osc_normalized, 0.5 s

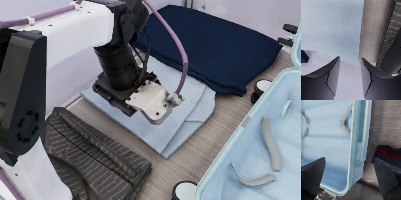R 306 -276 170, 65 47 -60, 13 -84 -52, 88. L 283 414 105, 22 -3 -98, -97 5 -22, 36. Camera -115 -12 698, 52 46 -72, 65 -76 -1

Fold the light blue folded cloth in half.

[0.000, 0.000, 0.000, 0.000, 0.000, 0.000, -1.00, 0.042, -0.009, -0.144, 0.001, 0.049, -0.010, -0.05]
